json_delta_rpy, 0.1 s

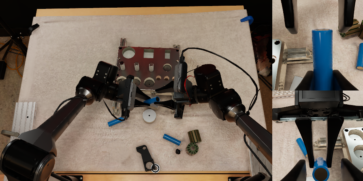R 273 -18 171, 10 89 -45, 99 -11 1, 36. L 275 25 126, -9 -83 -54, -99 11 1, 18. Camera -22 7 992, 36 6 -93, 1 -100 -6

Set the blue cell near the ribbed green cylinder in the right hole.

{"right": {"position": {"x": -0.1, "y": 2.0, "z": -2.6}}, "left": {"grip": 0.00}}
